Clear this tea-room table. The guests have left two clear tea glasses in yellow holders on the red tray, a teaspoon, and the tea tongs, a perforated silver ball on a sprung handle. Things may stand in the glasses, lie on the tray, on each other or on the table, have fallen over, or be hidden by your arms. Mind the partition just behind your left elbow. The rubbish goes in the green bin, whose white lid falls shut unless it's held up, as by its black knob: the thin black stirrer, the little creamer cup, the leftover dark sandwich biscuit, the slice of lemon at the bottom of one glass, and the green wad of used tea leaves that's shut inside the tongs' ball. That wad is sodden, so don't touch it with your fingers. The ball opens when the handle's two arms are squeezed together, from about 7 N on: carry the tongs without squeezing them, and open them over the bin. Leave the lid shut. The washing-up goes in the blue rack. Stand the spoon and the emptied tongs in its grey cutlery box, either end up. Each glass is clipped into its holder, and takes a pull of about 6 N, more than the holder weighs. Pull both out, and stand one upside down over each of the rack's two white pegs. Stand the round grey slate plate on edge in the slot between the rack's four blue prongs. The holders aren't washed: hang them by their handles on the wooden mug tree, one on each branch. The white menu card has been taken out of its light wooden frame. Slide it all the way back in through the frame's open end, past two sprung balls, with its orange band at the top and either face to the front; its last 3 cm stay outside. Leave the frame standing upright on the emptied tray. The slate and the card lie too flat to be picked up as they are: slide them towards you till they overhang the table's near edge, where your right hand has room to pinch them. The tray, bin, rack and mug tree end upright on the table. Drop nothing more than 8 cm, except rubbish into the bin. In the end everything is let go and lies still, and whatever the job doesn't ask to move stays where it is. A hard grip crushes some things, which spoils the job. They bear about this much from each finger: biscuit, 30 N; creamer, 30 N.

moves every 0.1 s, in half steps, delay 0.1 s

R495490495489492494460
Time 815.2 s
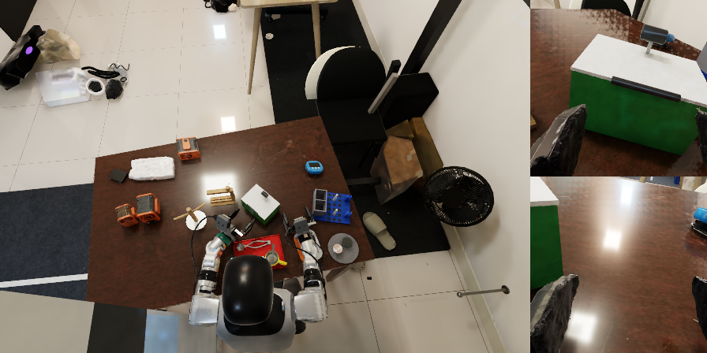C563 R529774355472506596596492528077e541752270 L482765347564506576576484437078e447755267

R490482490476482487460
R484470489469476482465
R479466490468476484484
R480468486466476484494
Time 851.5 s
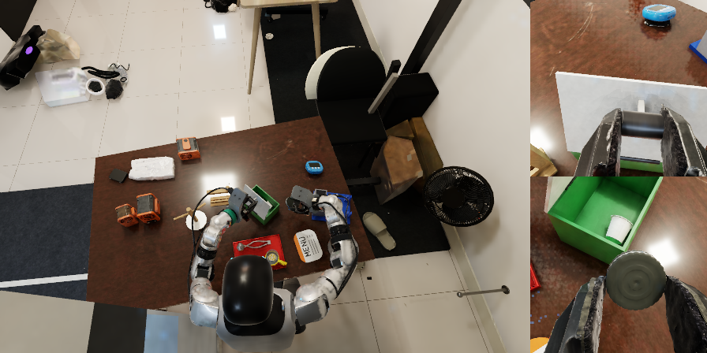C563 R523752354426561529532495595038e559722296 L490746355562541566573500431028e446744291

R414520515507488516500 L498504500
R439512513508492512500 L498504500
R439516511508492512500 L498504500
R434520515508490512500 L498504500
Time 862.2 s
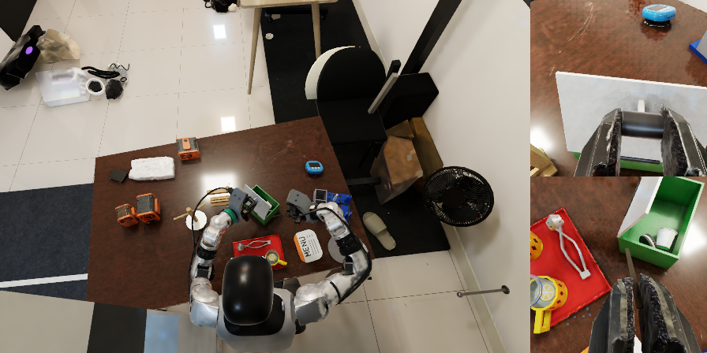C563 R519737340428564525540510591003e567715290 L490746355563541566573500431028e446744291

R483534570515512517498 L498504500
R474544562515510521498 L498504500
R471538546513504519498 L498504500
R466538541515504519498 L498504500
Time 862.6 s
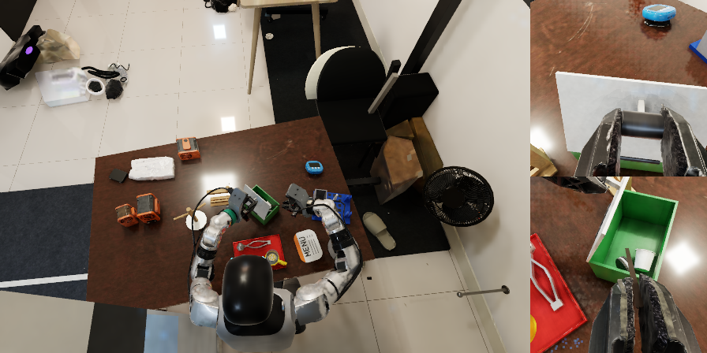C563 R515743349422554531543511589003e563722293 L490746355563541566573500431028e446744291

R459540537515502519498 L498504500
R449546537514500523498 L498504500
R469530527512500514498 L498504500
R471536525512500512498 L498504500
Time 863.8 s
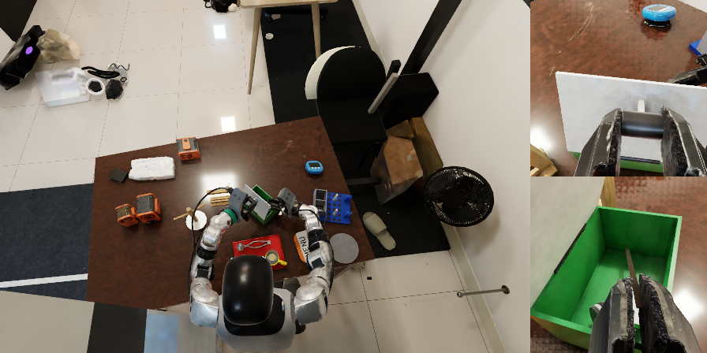C563 R502763359413529539544513589004e544734298 L490746355563541566573500431028e446744291

R492490501505496497511 L498504500
R492490501505496497500 L498504500
R494492501505496497500 L498504500
L498504500
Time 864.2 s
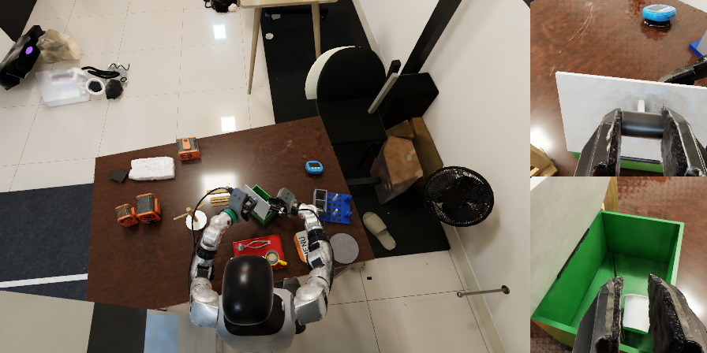C563 R501762359412529538542511590016e545734298 L490746355563541566573500431028e446744291

L498504500
R513480494 L498504500
R526460489 L498504500
R536466468497486491500 L498504500
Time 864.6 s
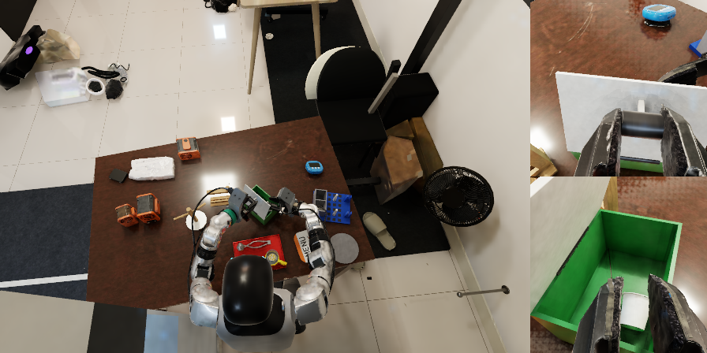C563 R503761359413531538542509590016e546733298 L490746355563541566573500431028e446744291

R536482456497474485500 L498504500
R542500447494468479500 L498504500
R543510443494466475500
R529514438497464473500 L498504500
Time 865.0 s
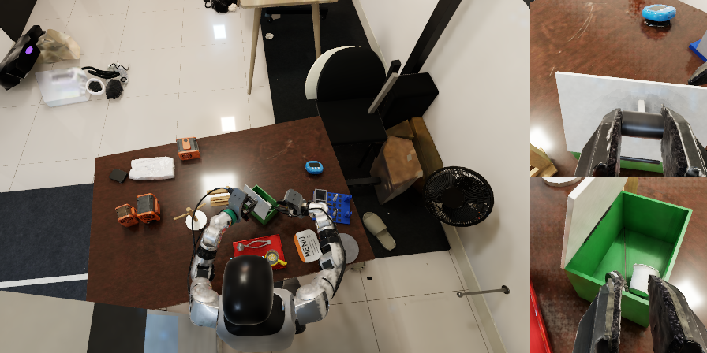C563 R512758351412542523528507596016e554730295 L490746355563541566573500431028e446744291

R516518436497464473500 L498504500
R490526431499464471529 L498504500
R474532428499466471529 L498504500
R477524449499476482518 L498504500
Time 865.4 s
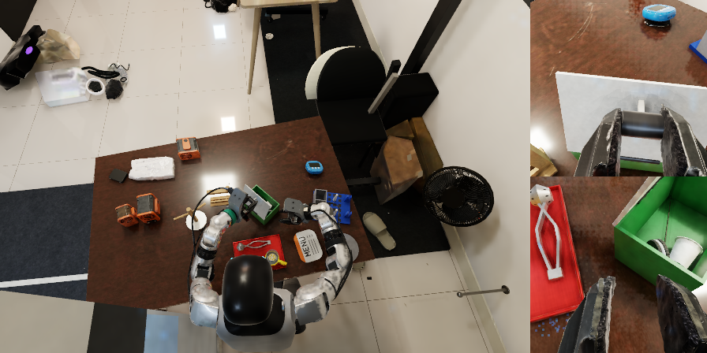C563 R512761339418557503507504600042e558728294 L490746355563541566573500431028e446744291

R470524454499482484500 L498504500
R462528454499484484500 L498504500
R453532447501482482500 L498504500
R468524464500488488500 L498504500
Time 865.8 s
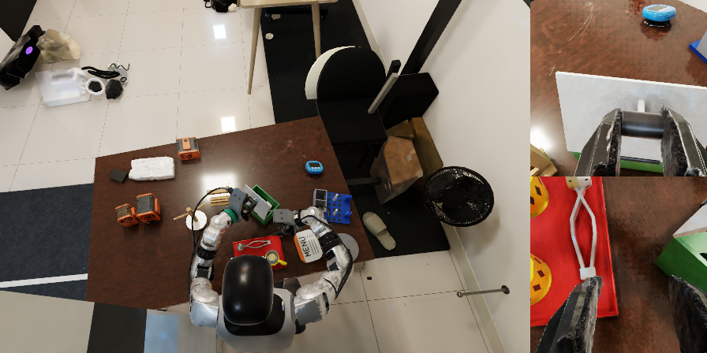C563 R505765331425566494495504600045e558729293 L490746355563541566573500431028e446744291

R471520468500490490500 L498504500
R474518473500490490500 L498504500
R472516475502490490500 L498504500
R475512479501492492500
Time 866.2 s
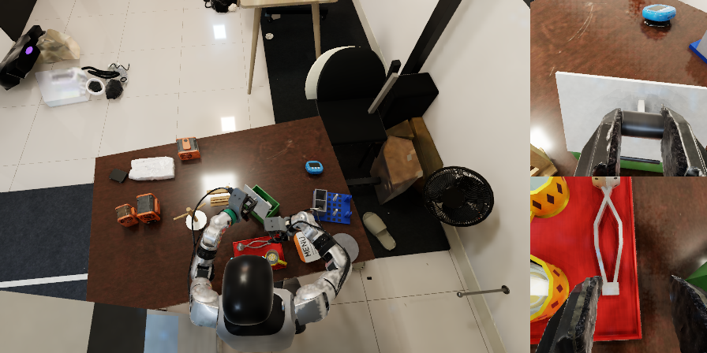C563 R501769326430570489488504599045e557730293 L490746355563541566573500431028e446744291

R480510484501494494500 L498504500
R484508487 L498504500
R485506491500496498500
R485504491500496498500
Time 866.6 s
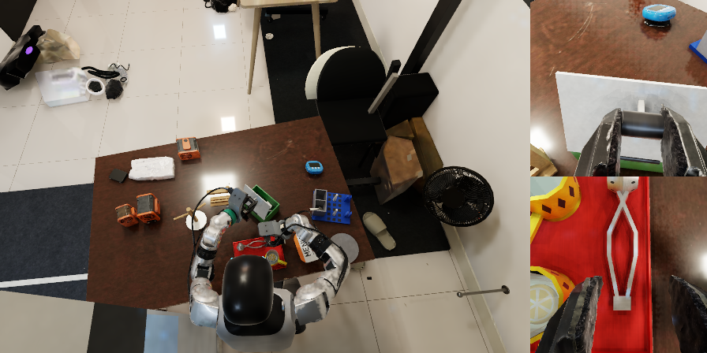C563 R498770323433573486485504599045e556730294 L490746355563541566573500431028e446744291

R488506490501496496500
R488506490
R489502494
R492500499
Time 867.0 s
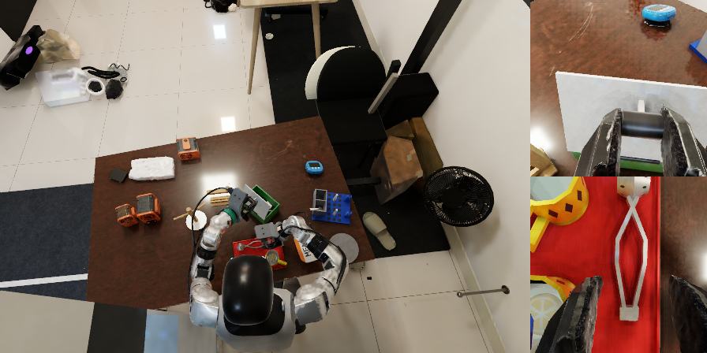C563 R496771321435574485482505598045e555731294 L490746355563541566573500431028e446744291

hold
R498498502
R498498502
R498498502
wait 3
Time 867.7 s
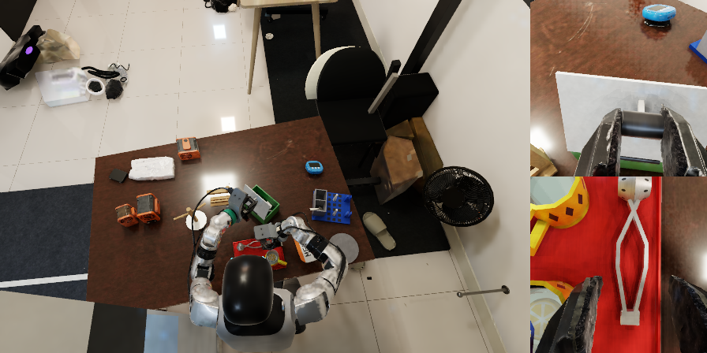C563 R496771321434574485483504598045e555731294 L490746355563541566573500431028e446744291

hold
hold
R488514498
R474528495502498502500
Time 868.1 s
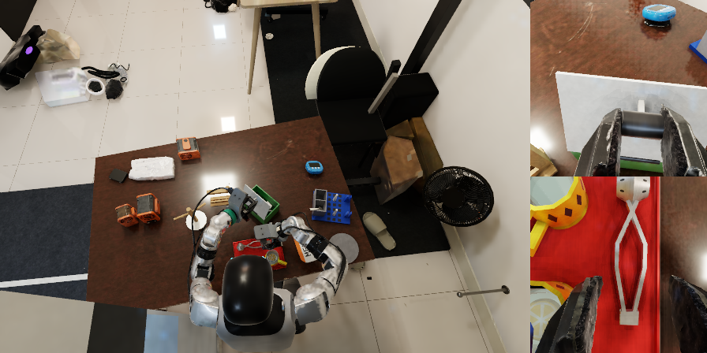C563 R495771321434574486483504598045e554732294 L490746355563541566573500431028e446744291

R470540495
R475544493
R483536495500500500500
R489528496
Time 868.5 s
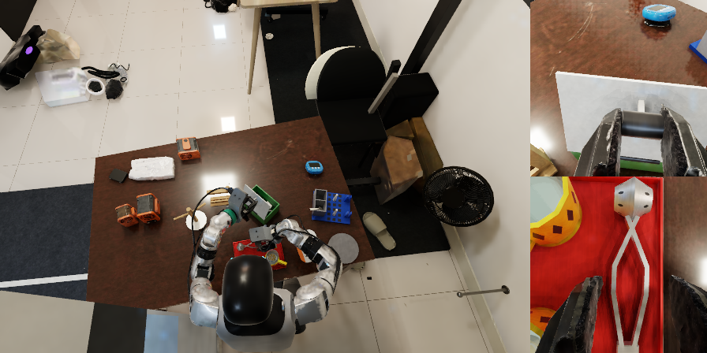C563 R490776321433573486482503598045e551735294 L490746355563541566573500431028e446744291

R496516497
R498510498
R501506496500500498495
R501506496500500498495
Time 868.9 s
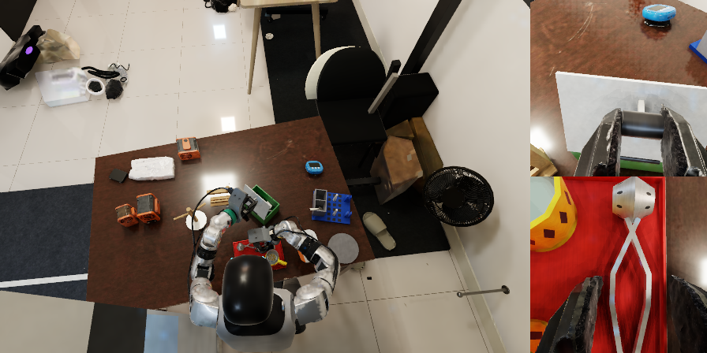C563 R489779321432572486483502598044e549736294 L490746355563541566573500431028e446744291

R501504496498498498495
R503504496498498500495
R502502498498498500495
R500500500500500500495
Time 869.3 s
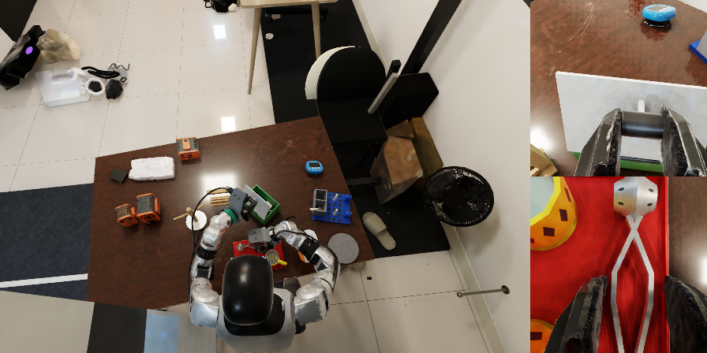C563 R489779321432572486482502598036e549736294 L490746355563541566573500431028e446744291

R500502500500500500495
R500500500500500500495
R500500500500500500495
R500500500500500500495
